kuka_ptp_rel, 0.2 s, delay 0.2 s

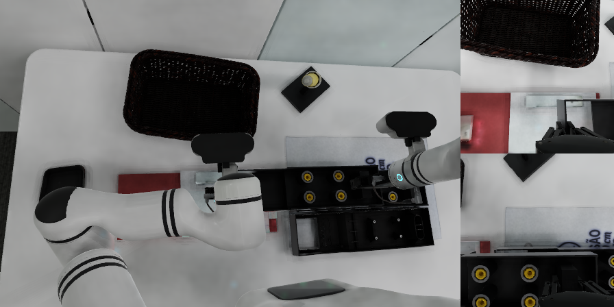R joints 47 72 -142 -110 -109 -75 248, 240 -201 109, 0 5 -100, 3 -100 -5, 23. L joints -41 -98 -43 -120 -42 96 94, 234 109 108, 17 -8 -98, 2 -100 9, 5. Camera 148 208 858, 22 -14 -97, -4 -99 14

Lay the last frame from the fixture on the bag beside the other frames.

R: PTP_REL {A1 -2.81, A2 -3.51, A3 1.24, A4 3.72, A5 2.90, A6 2.69, A7 -8.58}
R: GRIP(11.8)
L: PTP_REL {A1 -5.62, A2 -4.68, A3 -1.62, A4 6.99, A5 -0.51, A6 0.56, A7 -0.30}
L: GRIP(0.0)
